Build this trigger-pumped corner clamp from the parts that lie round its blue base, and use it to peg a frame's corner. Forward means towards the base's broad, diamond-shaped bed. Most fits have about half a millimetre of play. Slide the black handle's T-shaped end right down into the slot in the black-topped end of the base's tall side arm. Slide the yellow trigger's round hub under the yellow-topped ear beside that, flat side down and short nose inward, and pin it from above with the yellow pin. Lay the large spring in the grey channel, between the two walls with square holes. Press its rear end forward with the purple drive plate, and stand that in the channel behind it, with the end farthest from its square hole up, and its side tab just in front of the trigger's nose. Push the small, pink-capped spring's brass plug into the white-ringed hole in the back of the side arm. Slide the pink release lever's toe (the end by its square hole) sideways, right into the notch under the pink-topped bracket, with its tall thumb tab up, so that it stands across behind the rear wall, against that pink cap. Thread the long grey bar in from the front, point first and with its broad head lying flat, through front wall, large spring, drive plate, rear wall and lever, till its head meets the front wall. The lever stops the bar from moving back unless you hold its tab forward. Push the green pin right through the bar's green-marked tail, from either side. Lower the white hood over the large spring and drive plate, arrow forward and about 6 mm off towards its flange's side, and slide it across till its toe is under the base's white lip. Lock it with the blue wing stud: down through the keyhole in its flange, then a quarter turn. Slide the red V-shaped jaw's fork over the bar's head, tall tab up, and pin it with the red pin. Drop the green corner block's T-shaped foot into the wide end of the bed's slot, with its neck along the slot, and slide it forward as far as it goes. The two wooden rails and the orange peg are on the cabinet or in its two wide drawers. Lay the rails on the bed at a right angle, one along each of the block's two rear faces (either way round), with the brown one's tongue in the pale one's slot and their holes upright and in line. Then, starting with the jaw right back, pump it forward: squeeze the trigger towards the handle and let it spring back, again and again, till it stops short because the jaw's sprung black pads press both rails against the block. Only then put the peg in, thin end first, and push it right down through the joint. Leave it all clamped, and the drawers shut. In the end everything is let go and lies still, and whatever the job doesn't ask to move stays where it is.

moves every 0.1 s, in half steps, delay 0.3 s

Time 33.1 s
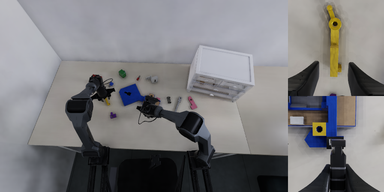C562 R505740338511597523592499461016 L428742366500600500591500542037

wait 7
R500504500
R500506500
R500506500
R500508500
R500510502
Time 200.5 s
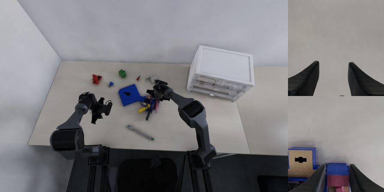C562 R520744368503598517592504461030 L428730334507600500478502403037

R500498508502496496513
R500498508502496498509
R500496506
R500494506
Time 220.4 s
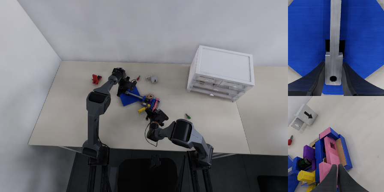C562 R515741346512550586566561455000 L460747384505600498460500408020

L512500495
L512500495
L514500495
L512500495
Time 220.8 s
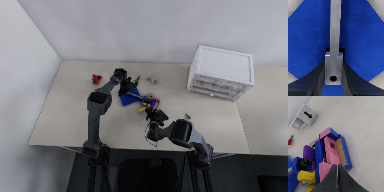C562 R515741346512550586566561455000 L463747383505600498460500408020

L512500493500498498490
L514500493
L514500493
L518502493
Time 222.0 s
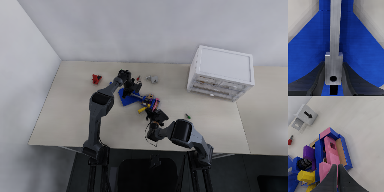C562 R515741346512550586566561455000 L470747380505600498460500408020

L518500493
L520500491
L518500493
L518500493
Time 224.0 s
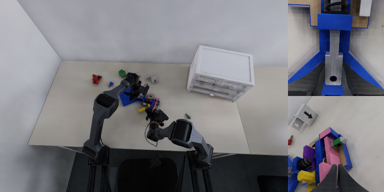C562 R515741346512550586566561455000 L482747375505600498461500408020

L520500493
L522500493
L524500493
L524500491
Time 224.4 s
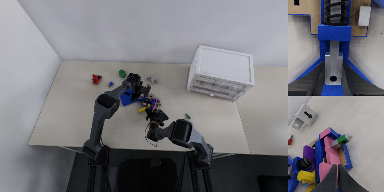C562 R515741346512550586566561455000 L484747374505600499461501408020

L526500491
L524500493
L522500493
L520500493
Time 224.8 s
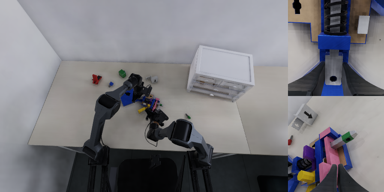C562 R515741346512550586566561455000 L486747373505600499461500408020

L516500495
L512500497
L510500497
L510500497
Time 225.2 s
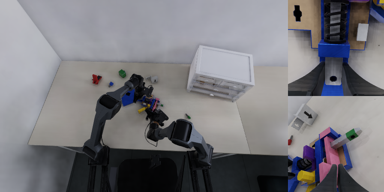C562 R515741346512550586566561455000 L488747372505600498461500408020

L510500497
L508500500
L508500498
L508500498
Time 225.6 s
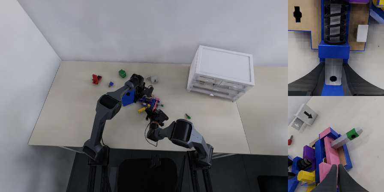C562 R515741346512550586566561455000 L488747372504600498461500408020

L508500500
L508500500
L504500498500500498514
L500500498
L498500498500500500505
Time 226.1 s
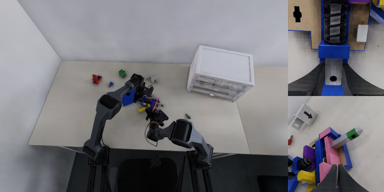C562 R515741346512550586566561455000 L488747372504600498461499408020

L486502507
L486502505
L486502505
L486502505
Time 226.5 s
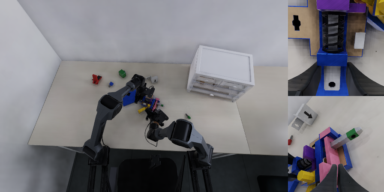C562 R515741346512550586566561455000 L490746370504600497460499408031

L486502505
L486502505
L488502505
L490500503
L492500502
L496500502
hold
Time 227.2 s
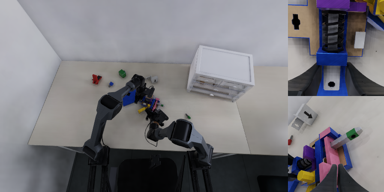C562 R515741346512550586566561455000 L490747371504600497461499408030

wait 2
R520492493 L498478502
R539484484 L496454502
R547474486492488502500 L486438503504490498500
R544464492486476505500 L474432501504480498500
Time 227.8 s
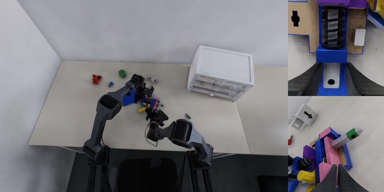C562 R515741346512550586566561455000 L489747371504600497461499408030

R539468488480466503500 L458436496504468496500
R539474478478460499500 L445446489502458498500
R527486475478456493514 L441454483502454496500
R517494475480454491506 L441456481504452496500
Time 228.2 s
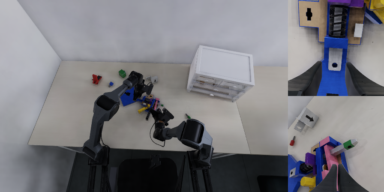C562 R520736345503554584566562458000 L487737372507600501466503406030

R499506484479452489500 L443458479504452494500
R486516491479452487500 L445458481506450494500
R480524497479452483506 L445460479506450494500
R478526501481454481506 L445464477506450494500
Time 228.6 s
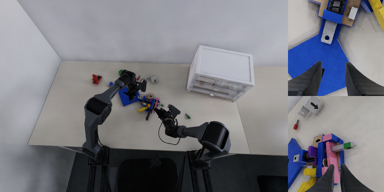C562 R524731342484563576575558468005 L477728369508600504489505401030

R482522505483456481506 L445468475506452492500
R490524505483456479500 L447470473506452492500
R502530500481456477506 L446472471506452492500
R510532497481456475500 L448474469506450492500
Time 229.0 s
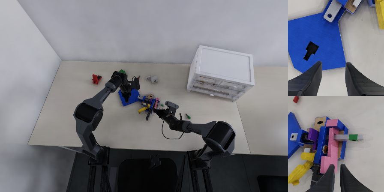C562 R521734342472571565584550481006 L469722365509599509513508401030

R524532495481458473505 L448478467506450492500
R532532494479458473500 L450480464505452490500
R544532492479460471505 L452484462505452490500
R552530491477462471500 L452486460507452490500
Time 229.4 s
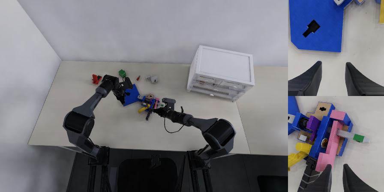C562 R521737344466581549592538500014 L459716359510598515542510410030

R563528487477464471506 L454490460507452490500
R571526486474464469500 L456492460507452488500
R581522482474466469505 L458496460505452488500
R587520482472468469500 L460498458505452488500
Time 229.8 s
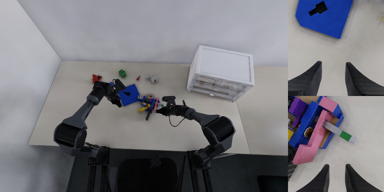C562 R528741343470590532595525517020 L451713352510597521564510424030

R563514483479478479500 L473500473504468492500
R563512481479480481500 L475502475506470492500
R571508480477480479500 L475504473506468492500
R565508481479484481500 L477504475506468492500
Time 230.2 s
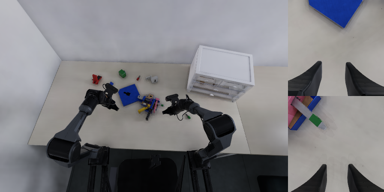C562 R539743342480596518594514530026 L445712345510596526580508441030

R571506476477484479507 L477506473506468492500
R573502474475484481507 L477508473506468492500
R575500474475486481500 L479508473506470492500
R549502479481490487500 L485504485504480494500
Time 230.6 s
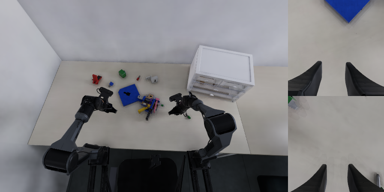C562 R552743341490599507591506540028 L440712339509595531590505457030

R541502480483492489500 L489504489504482494500
R537500482484494491500 L490504491504484494500
R537498482484494493500 L492506490502484494500
R533500482486496493500 L492506492502486496500
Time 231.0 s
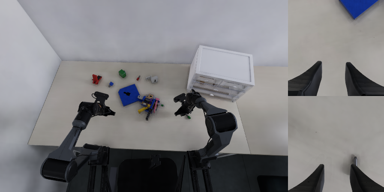C562 R562743338500600497589502546033 L437713335508594534595503470030

R527500483488496495500 L496504494502488496500
R521502485488498495500 L496504496502488496500
R519502487488498497500 L496502496502490496500
R517502487490498497500 L496502496502490498500
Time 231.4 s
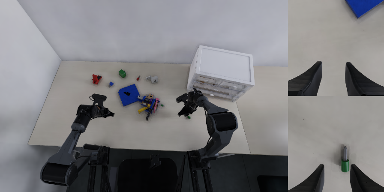C562 R568742337505600492587500548033 L436714333507593535597502476030

R517502485490498497500 L496502496502490498500
R515502485490498497500 L496504498502492498500
R509502488492498498500 L496502500502494498500
R505502490492500500500
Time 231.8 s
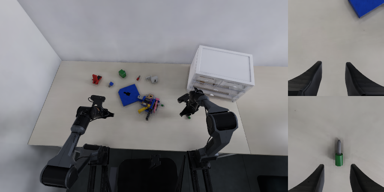C562 R571741336508599489587499550033 L435715331507593536598500481030

R502504492494500500500
R500504492494500500500
R499504490494500500500
R500504492494500502500
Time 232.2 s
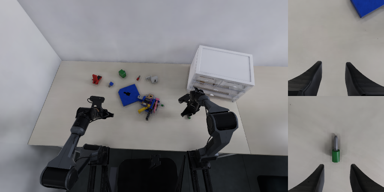C562 R572741336509599487586498551033 L434715331506593537599500483030

R500504492
R498502494
R498500496
R498500498
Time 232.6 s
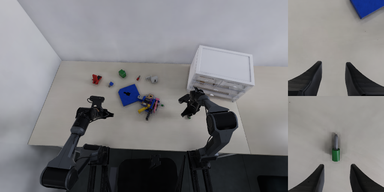C562 R573741335510599486586499551033 L434715331506593537599500484030

hold
hold
hold
hold
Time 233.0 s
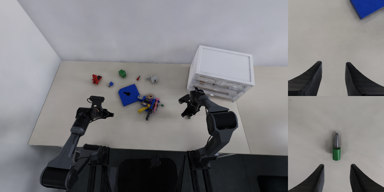C562 R573742335509598485586500551033 L434715331506593537599499484030

R502520498500502498500
R502536496
R502538496502504500500
R502538496
R502534498
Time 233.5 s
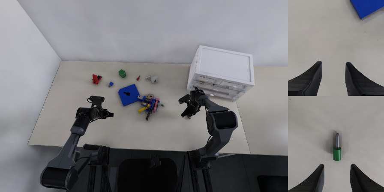C562 R573742334509598484586500551033 L434715331506593537599499484030

R502530498
R502522498
R502520496
R502520496
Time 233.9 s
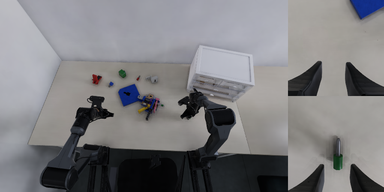C562 R573748334508598484586501551033 L434715331506593537599499484030

R504522496
R504524496
R504518498
R502512498
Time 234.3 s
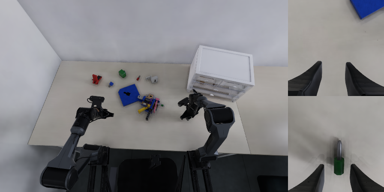C562 R573751333508598483586501550033 L434715331506593537599499484030

R502508498
R502508498
R502508498
R502508498
